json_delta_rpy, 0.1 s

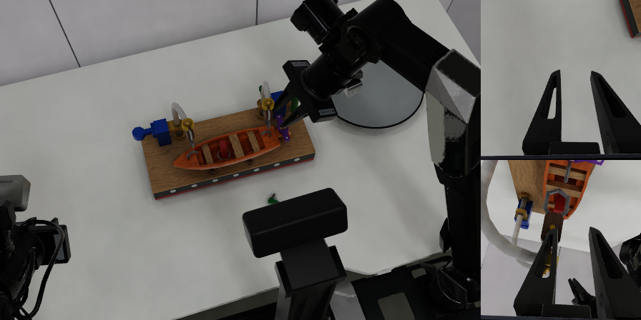R 314 -95 163, 4 56 -83, -98 -15 -15, 28. L 224 303 185, 69 -17 -71, -23 -97 0, 29. Camera -105 101 902, 43 -13 -89, -28 -96 0

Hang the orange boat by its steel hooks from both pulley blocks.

{"right": {"position": {"x": -5.0, "y": 2.5, "z": -1.5}, "rotation": {"roll": -2.1, "pitch": -2.0, "yaw": 2.2}, "grip": 0.30}}
